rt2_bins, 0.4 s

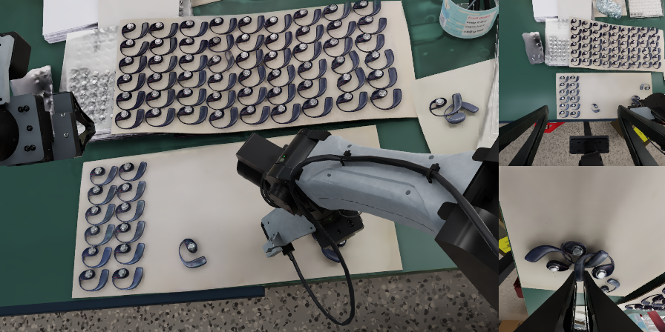R 221 -29 30, 10 -16 -98, 93 37 4, 14. L 271 292 311, 47 -2 -88, -1 -100 2, 98. Camera 7 -22 732, 41 16 -90, -4 -98 -20

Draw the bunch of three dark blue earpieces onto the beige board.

0 129 130 132 130 116 128 230 128 128 128 128 128 128 0
